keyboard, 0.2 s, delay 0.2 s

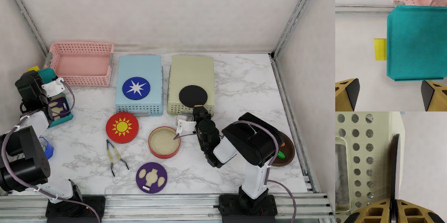R 132 873 537, -14 19 97, -4 -98 19, 5. L -494 785 591, -42 37 83, 17 93 -32, 65. Camera 969, 1 86 51, 100 -1 0

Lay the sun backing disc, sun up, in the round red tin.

R> r17 i2 j2 x5
